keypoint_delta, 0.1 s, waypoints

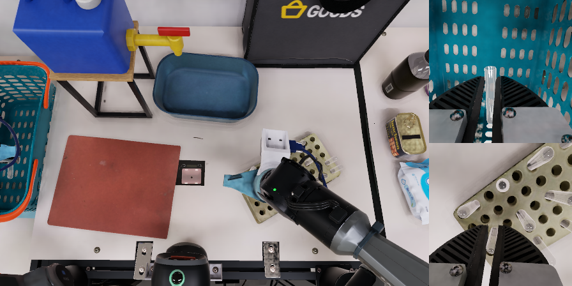R 106 635 92, 1 98 17, 99 0 -10, 9. L -506 723 169, 1 99 14, 100 -1 6, 9. Camera 849, 0 96 28, 100 0 0

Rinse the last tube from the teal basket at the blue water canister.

R501500498507499502489499504 L509412489493496522511496522
